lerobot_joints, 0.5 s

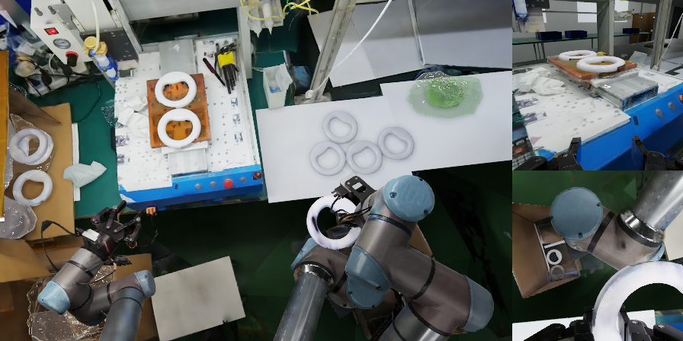R joints 31 -140 109 -58 -90 -31, 170 -331 373, 0 0 -100, 47 88 0, 29. L joints 81 -75 133 -204 -131 -156, 529 180 214, 52 -74 -42, -82 -57 -1, 56. Camera 197 -60 1220, 24 -14 -96, -49 -87 0
{"right_j1.pos": 30.9, "right_j2.pos": -140.1, "right_j3.pos": 108.7, "right_j4.pos": -58.1, "right_j5.pos": -90.1, "right_j6.pos": -30.6, "right_grip.pos": 33, "left_j1.pos": 80.7, "left_j2.pos": -75.1, "left_j3.pos": 132.7, "left_j4.pos": -204.2, "left_j5.pos": -130.6, "left_j6.pos": -155.6, "left_grip.pos": 64}

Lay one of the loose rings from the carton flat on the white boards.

{"right_j1.pos": 30.9, "right_j2.pos": -140.1, "right_j3.pos": 108.7, "right_j4.pos": -58.1, "right_j5.pos": -90.1, "right_j6.pos": -30.6, "right_grip.pos": 0, "left_j1.pos": 95.2, "left_j2.pos": -69.4, "left_j3.pos": 140.6, "left_j4.pos": -223.0, "left_j5.pos": -133.0, "left_j6.pos": -159.3, "left_grip.pos": 64}
